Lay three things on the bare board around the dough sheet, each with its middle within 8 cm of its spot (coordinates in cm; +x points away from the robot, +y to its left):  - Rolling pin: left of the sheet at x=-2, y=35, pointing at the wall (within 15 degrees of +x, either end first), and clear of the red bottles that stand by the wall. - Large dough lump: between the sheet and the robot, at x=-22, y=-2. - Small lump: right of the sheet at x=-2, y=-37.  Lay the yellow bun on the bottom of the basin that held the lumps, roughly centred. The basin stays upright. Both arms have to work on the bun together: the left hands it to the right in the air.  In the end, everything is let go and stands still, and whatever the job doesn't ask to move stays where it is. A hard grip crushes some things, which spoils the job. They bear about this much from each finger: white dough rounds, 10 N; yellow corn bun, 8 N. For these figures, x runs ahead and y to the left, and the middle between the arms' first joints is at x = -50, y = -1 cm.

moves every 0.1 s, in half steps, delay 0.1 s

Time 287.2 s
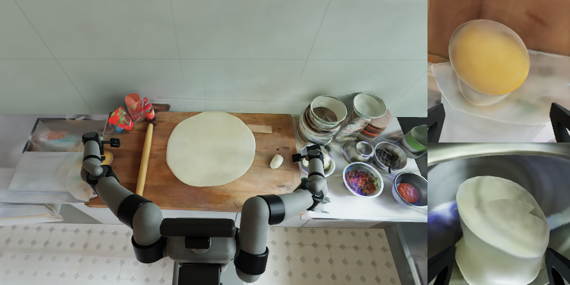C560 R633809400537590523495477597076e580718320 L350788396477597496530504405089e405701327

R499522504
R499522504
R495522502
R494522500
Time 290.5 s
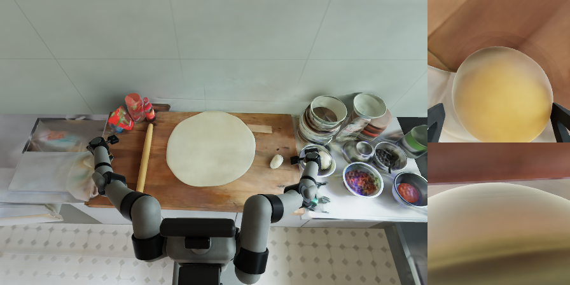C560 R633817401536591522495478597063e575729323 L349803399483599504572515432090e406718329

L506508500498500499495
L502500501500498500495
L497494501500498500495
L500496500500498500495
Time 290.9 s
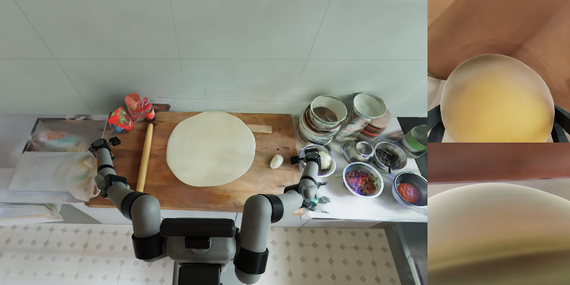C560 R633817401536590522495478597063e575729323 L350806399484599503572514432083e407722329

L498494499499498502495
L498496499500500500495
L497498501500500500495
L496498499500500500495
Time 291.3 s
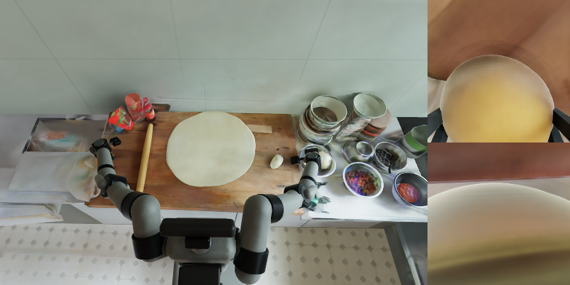C560 R633817401536590522495478597063e575729323 L350806398484599503572513432077e407721329

L502500501500502500495
L504500501500500500495
L501498504502500501495
R500494500 L499492504502500501508
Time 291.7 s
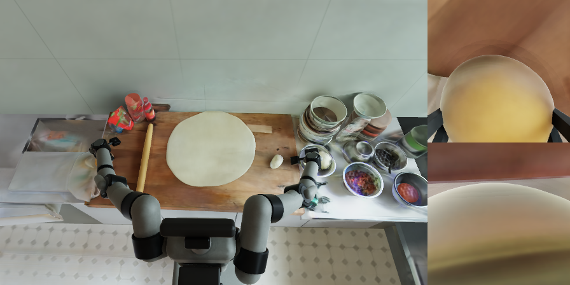C560 R633817401536590522495478597063e575729323 L350806398484599502572513432075e407721329

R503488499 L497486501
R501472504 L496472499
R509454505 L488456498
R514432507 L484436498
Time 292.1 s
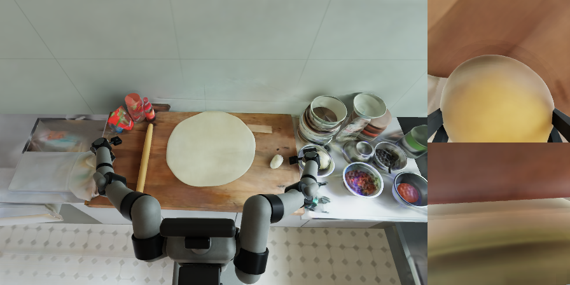C560 R630817401535591521494480598063e576725323 L352804399485599502571512431075e406717329

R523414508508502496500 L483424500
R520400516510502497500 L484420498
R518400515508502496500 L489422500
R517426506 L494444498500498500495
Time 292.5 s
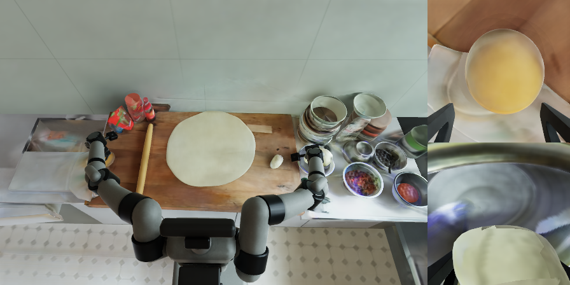C560 R630805401535591522493480598063e581715319 L351791399485599503572513431073e403707327

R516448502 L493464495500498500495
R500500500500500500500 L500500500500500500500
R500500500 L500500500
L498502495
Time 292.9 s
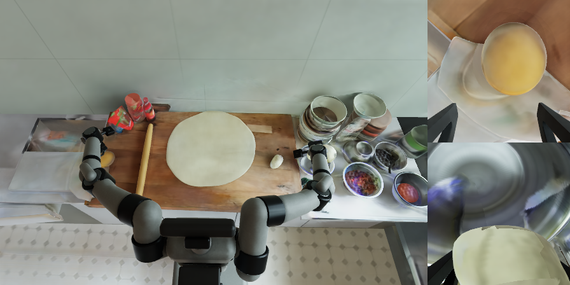C560 R631799401536591522493479598063e584710317 L350783400484599505572515432068e402702325

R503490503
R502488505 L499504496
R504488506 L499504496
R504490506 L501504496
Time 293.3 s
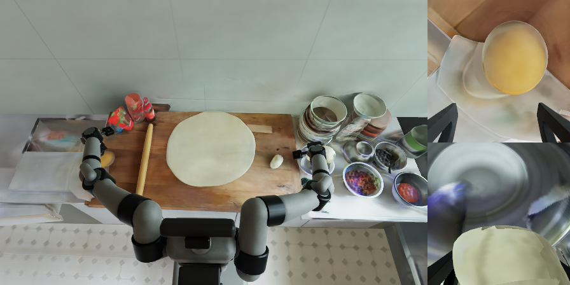C560 R631799400535591521493480598063e583710317 L350783400484599505572515432068e402703325

R506494502 L501504496
R501496503 L499502496
hold
hold
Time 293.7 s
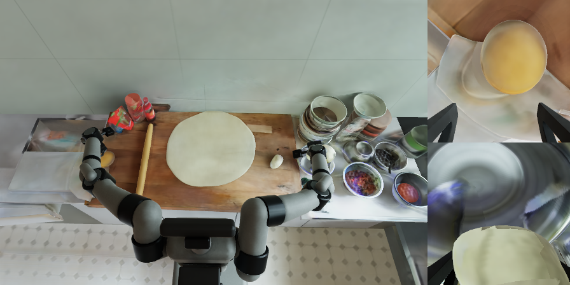C560 R631799401535591522493479598063e583710317 L350784400484599504572515432068e402703325

hold
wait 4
L503508497500498500523
L509514493500498500523
L515528488499498502514
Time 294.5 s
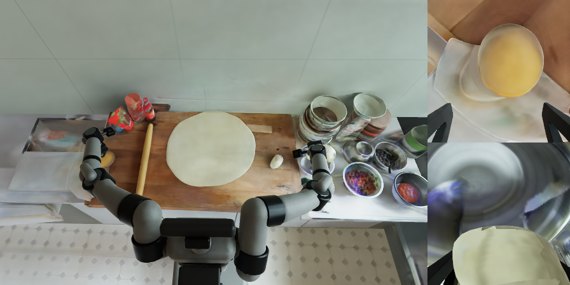C560 R631798401535591522493479598063e583710317 L352785400485599504572514432082e402703325

L510538484499496502500
L503546486
L496546492
L492536497
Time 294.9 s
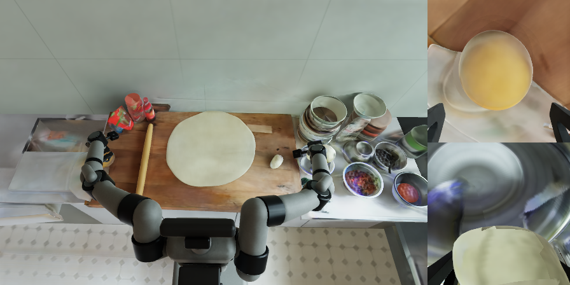C560 R631798401535591522493479598063e583710317 L353791397485599503573513433089e401705324

L501526504
L501514504
L497504503
L495500502
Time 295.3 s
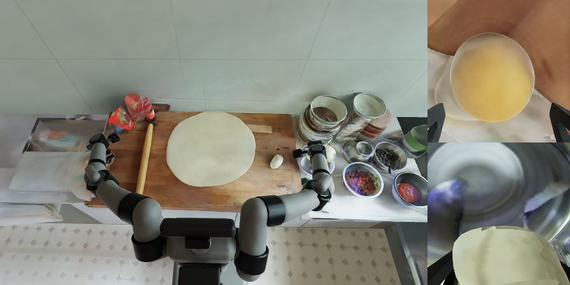C560 R631798401535591522493479598063e583710317 L353796397485599503573513433089e403708326

L497500503
hold
hold
hold
hold
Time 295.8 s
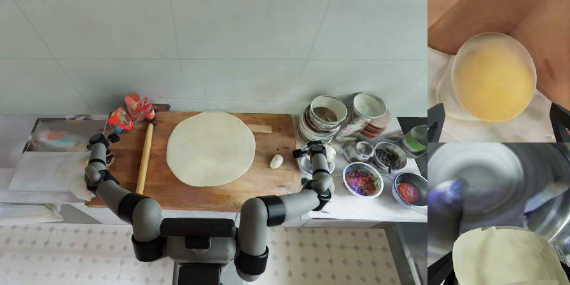C560 R631798401535591522493479598063e583710317 L353796397484599503573514433089e403708326

hold
L497510501
L497518503
L501532503
L506536502
